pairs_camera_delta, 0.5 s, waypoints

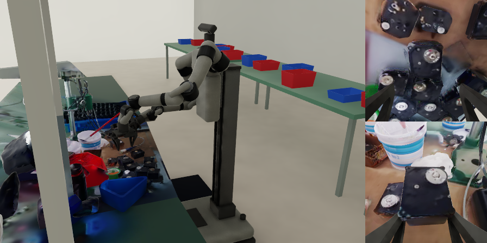R -356 48 1993, -81 52 -26, -46 -30 84, 49. L -298 130 1690, 1 94 34, 79 -22 58, 76. Base. Camera 814, 0 -94 -34

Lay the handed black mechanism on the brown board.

R: position x=-10 y=+10 z=+25 rotation rx=+0.6 ry=+3.5 rz=+0.1 grip=-42 | L: position x=+0 y=+21 z=+3 rotation rx=+0.1 ry=+0.9 rz=+0.2 grip=-1 | base forward=+0 left=+0 turn_left=+0.0
